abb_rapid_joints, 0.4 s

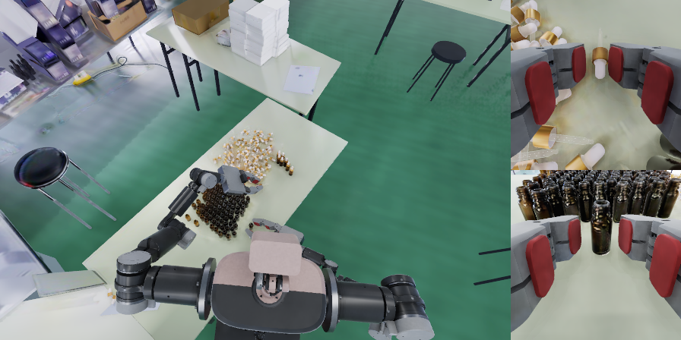R joints -108 80 -154 93 -49 -6 -141, 341 79 28, 44 84 -32, 88 -47 -3, 48. L joints -127 -98 120 -62 -40 60 43, 584 58 18, 31 -65 -69, -93 -37 -7, 31. Camera -89 38 1300, 51 3 -86, 8 -100 1
T_ROB_R: MoveAbsJ [-107.8,79.7,-153.9,93.3,-49.3,-6.2,-141.0], vmax, fine, tool0;
T_ROB_R: g_MoveTo 48.0;
T_ROB_L: MoveAbsJ [-127.2,-98.1,120.0,-61.9,-39.7,60.5,43.4], vmax, fine, tool0;
T_ROB_L: g_MoveTo 30.8;

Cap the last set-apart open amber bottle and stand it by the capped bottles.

T_ROB_R: MoveAbsJ [-107.7,79.3,-154.1,93.4,-49.8,-6.7,-140.3], vmax, fine, tool0;
T_ROB_R: g_MoveTo 48.9;
T_ROB_L: g_MoveTo 30.7;
